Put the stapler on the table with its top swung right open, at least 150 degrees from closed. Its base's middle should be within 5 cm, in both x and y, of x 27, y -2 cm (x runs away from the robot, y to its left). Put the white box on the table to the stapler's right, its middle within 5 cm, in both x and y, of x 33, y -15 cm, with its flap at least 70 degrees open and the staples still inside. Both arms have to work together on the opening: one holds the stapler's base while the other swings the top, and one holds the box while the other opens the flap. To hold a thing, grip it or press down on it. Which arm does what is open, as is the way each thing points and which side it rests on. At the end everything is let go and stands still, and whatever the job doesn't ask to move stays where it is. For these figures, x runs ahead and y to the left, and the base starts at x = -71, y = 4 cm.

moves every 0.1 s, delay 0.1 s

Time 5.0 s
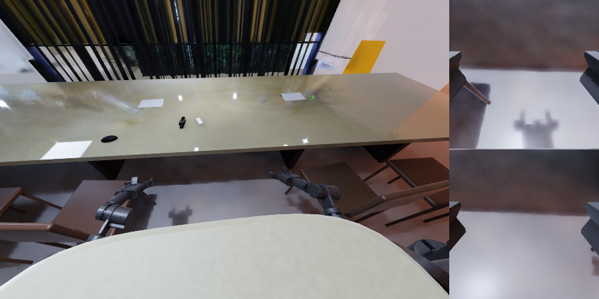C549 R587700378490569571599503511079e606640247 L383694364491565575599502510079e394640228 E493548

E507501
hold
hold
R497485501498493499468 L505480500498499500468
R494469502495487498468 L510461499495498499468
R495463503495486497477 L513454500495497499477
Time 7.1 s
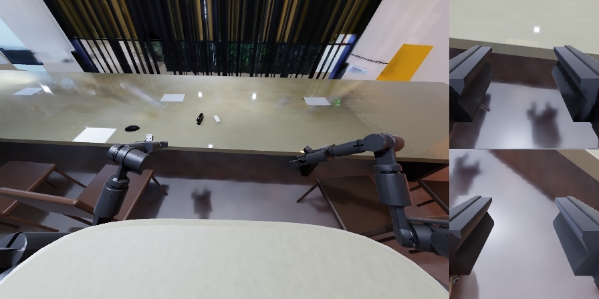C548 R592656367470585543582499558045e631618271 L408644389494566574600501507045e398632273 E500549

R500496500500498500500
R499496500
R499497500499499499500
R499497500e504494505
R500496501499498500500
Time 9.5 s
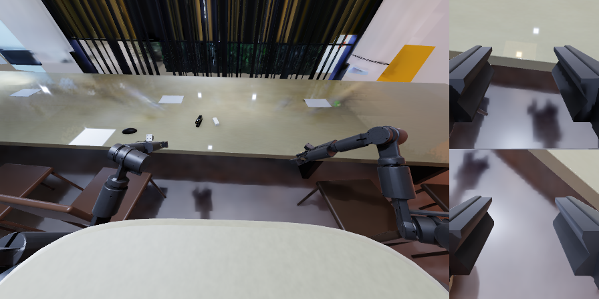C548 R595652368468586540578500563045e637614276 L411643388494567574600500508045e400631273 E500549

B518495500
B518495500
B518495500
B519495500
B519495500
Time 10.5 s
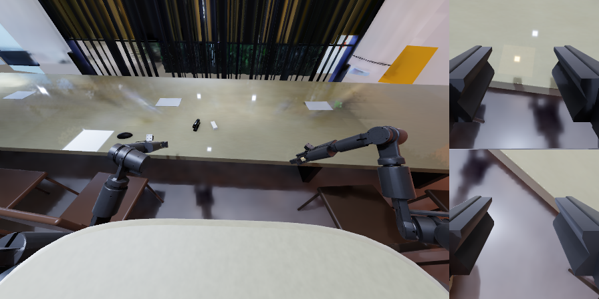C548 R595652368468586540578500563045e637613276 L411643388494567574600500508045e400631273 E500549

B518495500
B519495500
B519495500
B519495500
B519494500
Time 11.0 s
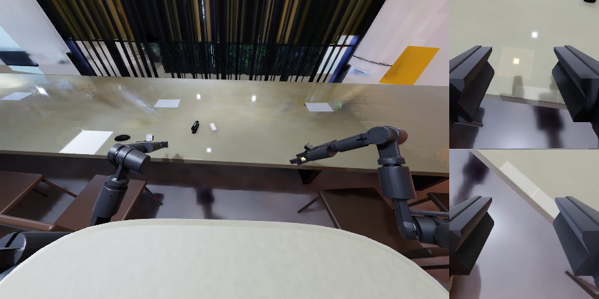C548 R595652366468586540578500562045e636613274 L412643388494567574600500507045e400631273 E500549

B519494500
B518494500
B518495500
B518495500
B518495500
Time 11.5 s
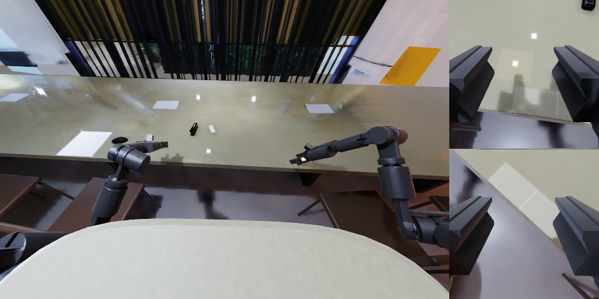C548 R595651367468586540578500562045e637613274 L412643387494567574600500507045e400631272 E500549

B519495500
B519495500
B519495500
B519494500
B518494500
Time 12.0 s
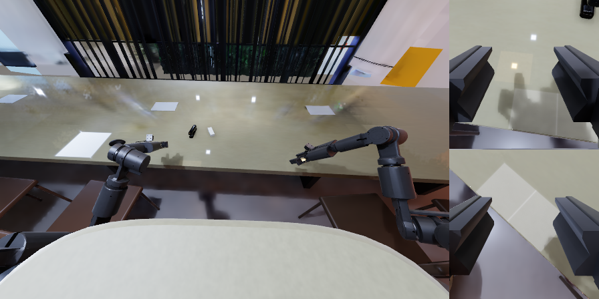C548 R596653370468586540578500563045e638615277 L412645389494567574600500508045e401632274 E500549

B518494500
B518495500
B518495500
B519495500
B519495500
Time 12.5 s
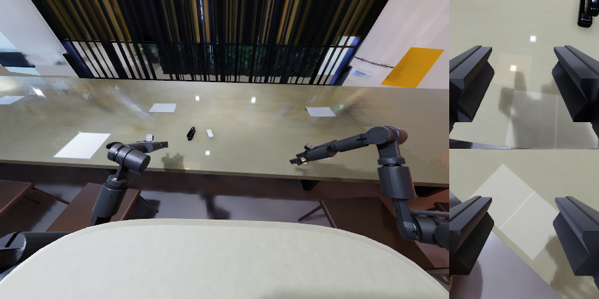C549 R596653366468586540578500562045e638615274 L413645387494567574600500507045e401633272 E500549

B519495500
B519495500
B518495500
B518494500
B518494500
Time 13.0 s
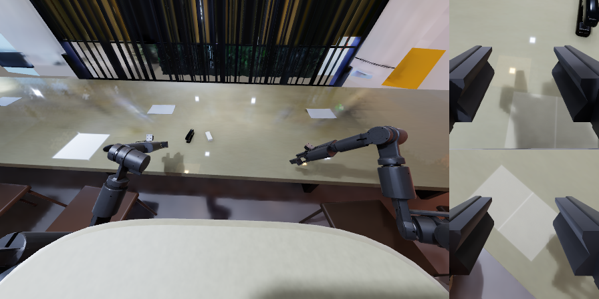C549 R592653367468586540578500563045e635615275 L409644387494567574600500508045e398632272 E500549

B519494500
B519495500
B519495500
B519495500
B518495500
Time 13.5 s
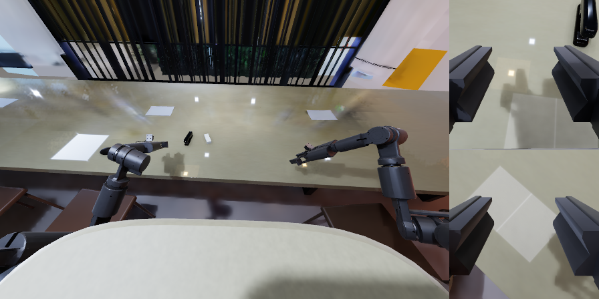C548 R594652368468586539577500563045e637614276 L411644387493567574600500509045e400632272 E500549

B518495500
B518495500
B518494500
B519494500
B519494500
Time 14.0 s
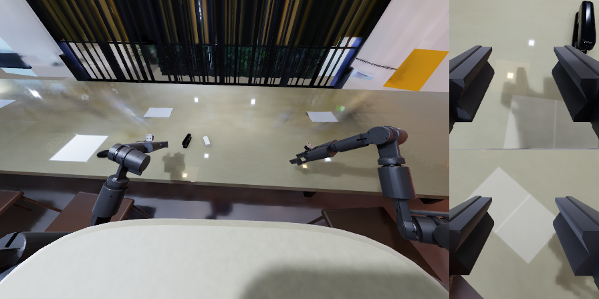C549 R594654366468586540578500562045e636615274 L411645388494567574600500507045e399633273 E500549

B519495500
B519495500
B518495500
B518495500
B518495500
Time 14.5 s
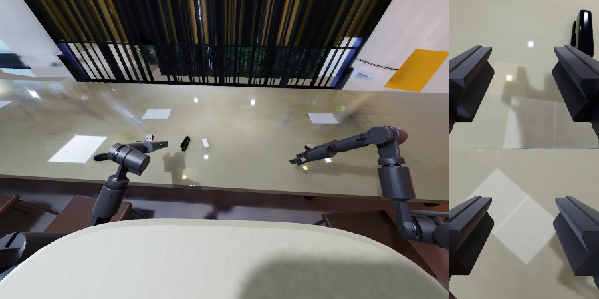C548 R597653372468586539577500563045e640615280 L414645391493567574600500509045e403633276 E500549

B519495500
B519494500
B519494500
B519494500
B514496500
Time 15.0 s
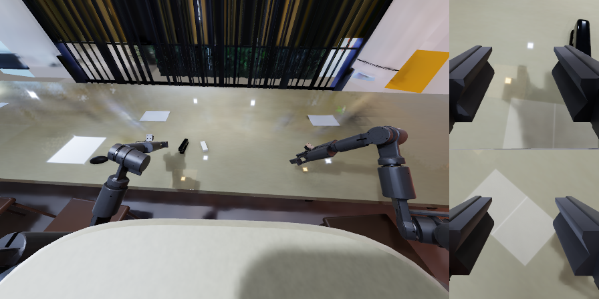C548 R593651372468586540578500563045e635613279 L410643393494567574600500508045e398631277 E500549

B509497500
hold
hold
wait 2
L504501504501501500500e495500500
L514503514504505501500e485499500
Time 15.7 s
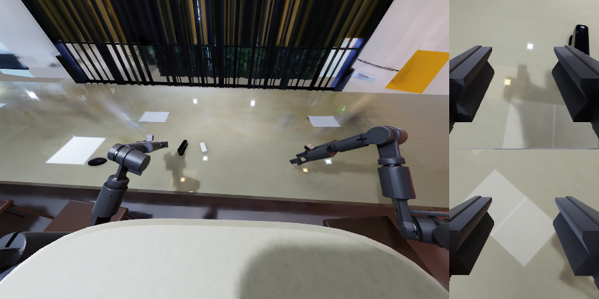C548 R592654369468586540578500563045e634616277 L409646389494566574600500508045e396633274 E500549

L526509523507509501500e474498501
L534519523507511501500e467496501
L536526516504512501500e467494502
L529528508502510500500e472493502
L517520502501506499500e482496500
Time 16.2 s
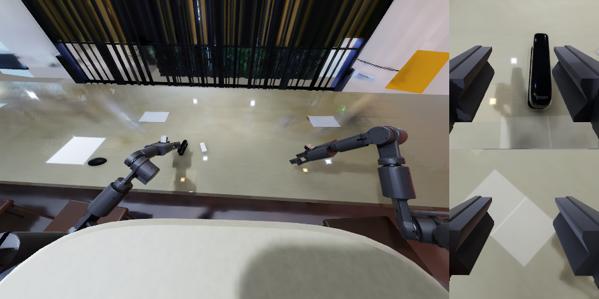C548 R592654369468586540578500563045e634616277 L425654399507559580600500491045e384632275 E500549

L506507500e493499499
hold
hold
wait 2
L500510504e501501498
L501531511501502501500e507504495
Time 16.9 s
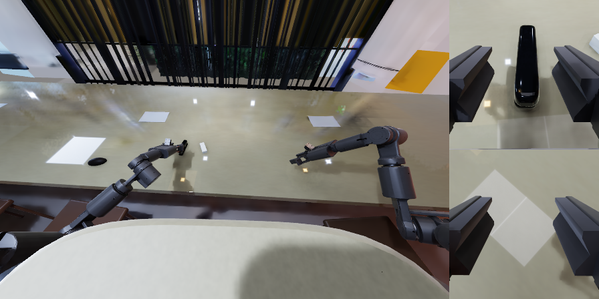C548 R592654369468586540578500563045e634616277 L428658400511558581599500487045e380631275 E500549

L502547513500503500500e511506492
L503539508e509505495
L502516503e504502498
L500502501
L500500500
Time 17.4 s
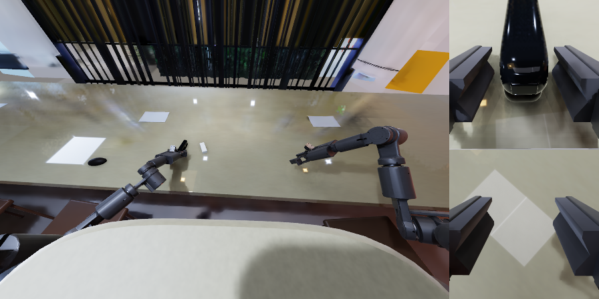C548 R592654369468586540578500563045e634616277 L429675403513559579599500484045e383633273 E500549

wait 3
L500501500
L500503500
L500503500
L500503500
L500503500
L500503500
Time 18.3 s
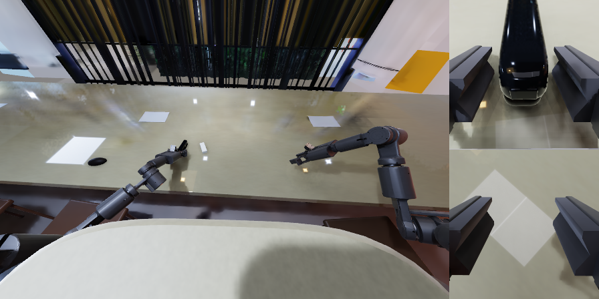C548 R592654369468586540578500563045e634616277 L429675403513559580599500484045e383633273 E500549

L500503500
L500504500
L500504500
L500503500
L500503500
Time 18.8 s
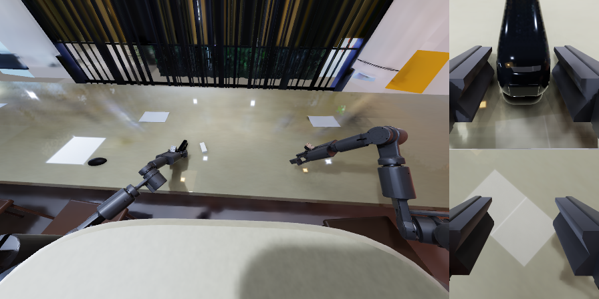C548 R592654369468586540578500563045e634616277 L429677404513558580599500484045e384633273 E500549

L500503500
L500501500
L500498500
L500500500
L500500500
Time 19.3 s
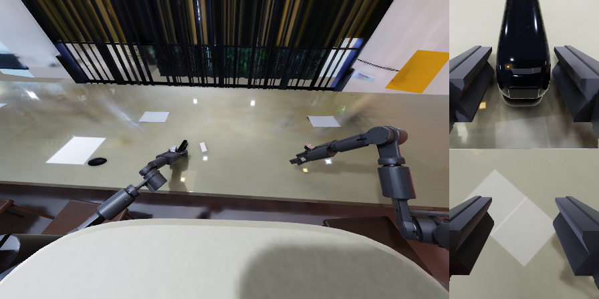C548 R592654369468586540578500563045e634616277 L429677404513558580599500484045e384633273 E500549

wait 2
L500499500
L500498500
L500498500500500500491
L500499500500500500491
L500500500500500500483
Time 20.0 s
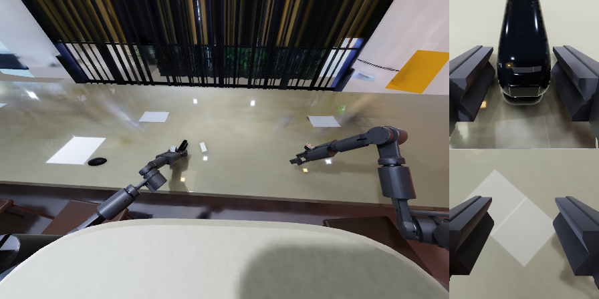C548 R592654369468586540578500563045e634616277 L429676404513558580599500484039e384633273 E500549

L500500500500500500483
L500500500500500500483
L500499500500500500483
L500500500500500500491
L500500500500500500491
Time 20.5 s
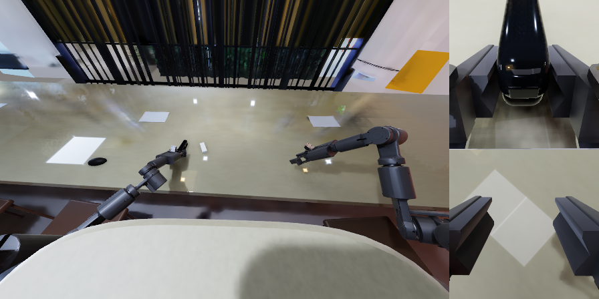C548 R592654369468586540578500563045e634616277 L429676404513558580599500484028e384633273 E500549

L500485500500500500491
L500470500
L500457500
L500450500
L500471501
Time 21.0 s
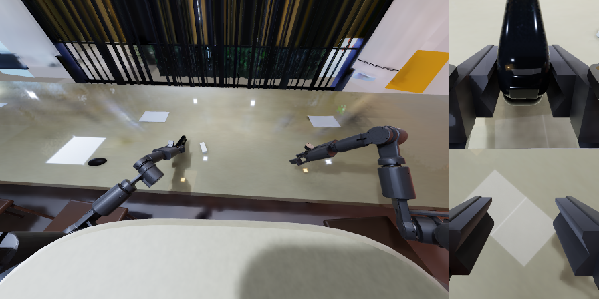C548 R592654369468586540578500563045e634616277 L429663403513559580599500484025e382631276 E500549

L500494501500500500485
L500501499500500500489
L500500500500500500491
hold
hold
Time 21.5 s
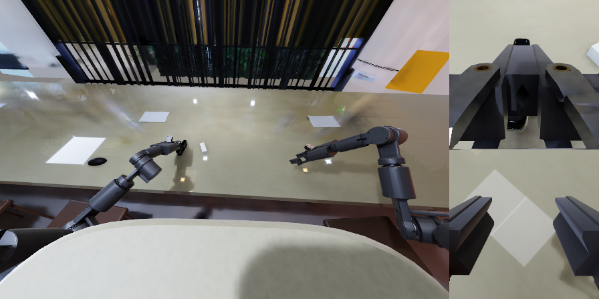C548 R592654369468586540578500563045e635616277 L429657404513558580599500484000e381629278 E500549

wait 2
L500500500500500500540
L500500500500500500540
L500500500500500500538
L500500500500500500519
L500500500500500500506
hold
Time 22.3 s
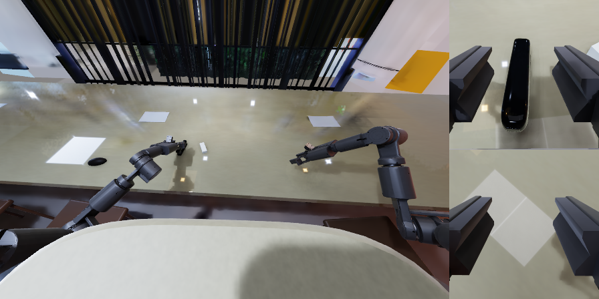C548 R592654369468586540578500563045e635616277 L429657404513558580599500484045e381630278 E500549

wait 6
L499511501500501500500e498501496
L496536501500504500500e492503489
L493554498500506500500e488505483
L493545496500504500500e491503487
L497519497e496501495
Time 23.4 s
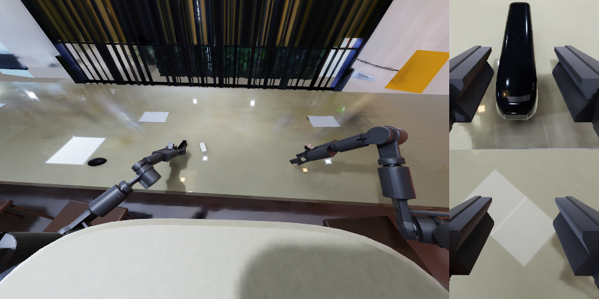C548 R592654369468586540578500563045e634616277 L428673403518559579598500478045e378631274 E500549

L500503500
hold
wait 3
L500502500
L500503500
L500503500
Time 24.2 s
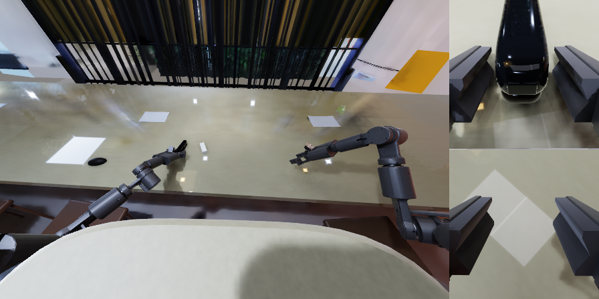C548 R592654369468586540578500563045e635616277 L428677403519559579597500477045e377631273 E500549

L500504500
L500504500
L500504500
L500504499
L500500500
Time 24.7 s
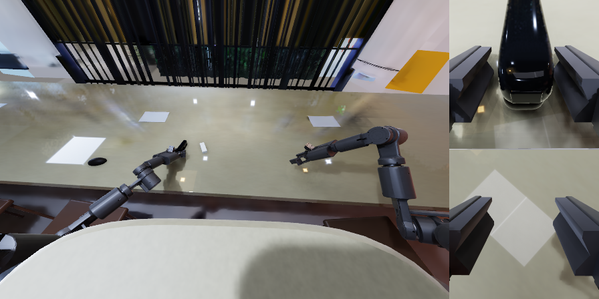C548 R592654369468586540578500563045e635616277 L427677404519557580597500477045e377631273 E500549

L500500500
hold
L500500499
L500499499
hold
